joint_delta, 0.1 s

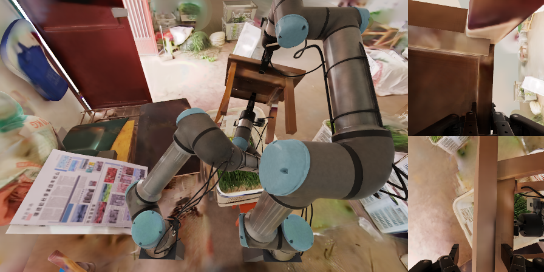R joints 86 -85 60 -86 -92 -75, 591 -190 1215, 34 -6 -94, -88 32 -34, 66. L joints 31 -46 93 -249 -52 284, 625 -193 1028, 91 -32 28, 27 -9 -96, 20. Camera -128 60 1582, 64 2 -77, 2 -100 -1

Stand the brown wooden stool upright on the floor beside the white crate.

R499497507493500500499 L500500500500500500480
